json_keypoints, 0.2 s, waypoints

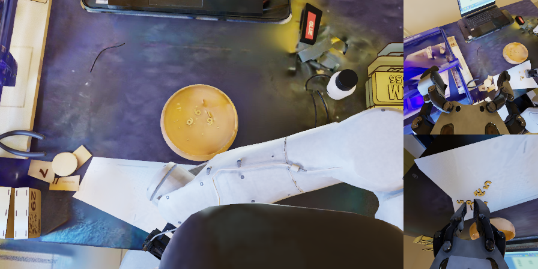R 219 70 25, 0 0 -100, 50 87 0, 15. L 358 440 311, 77 -32 -56, -40 -92 -2, 120. Camera 176 38 991, 19 2 -98, 8 -100 0
{"right": {"points": [218.6, 70.7, 145.0, 209.8, 55.0, 25.0, 227.2, 85.3, 24.9]}, "left": {"points": [266.1, 478.2, 377.4, 329.9, 375.4, 309.0, 386.3, 503.7, 312.5]}}

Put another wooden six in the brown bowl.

{"right": {"points": [231.6, 68.3, 197.2, 226.4, 60.6, 77.1, 238.2, 76.8, 77.3]}}
